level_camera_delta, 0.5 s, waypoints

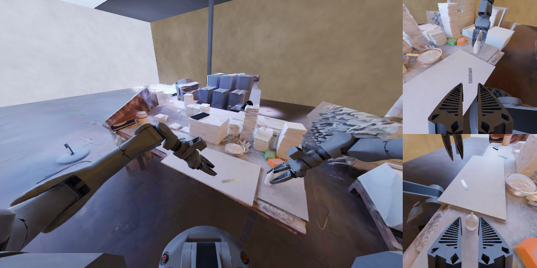R 387 550 467, -62 77 13, 21 0 98, 52. L 62 494 468, 69 72 10, 15 0 -99, 43. Base. Camera 610, 0 51 86, 100 0 0

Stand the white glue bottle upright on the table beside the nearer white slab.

R500501499500500500523 L500500500500500500502 B500500500
